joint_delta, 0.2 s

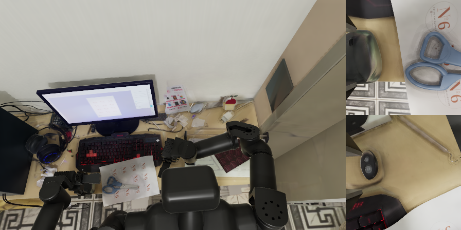R joints -72 -18 104 -113 26 31 80, 320 49 58, 12 0 -99, 34 94 4, 50. L joints -112 121 -136 -119 -22 6 -70, 206 504 41, 0 0 -100, -100 0 0, 71. Camera 28 35 1166, 44 -1 -90, -6 -100 -2

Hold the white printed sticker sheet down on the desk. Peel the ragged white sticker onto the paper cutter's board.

R501501499501499500499499 L500500500500500500500499
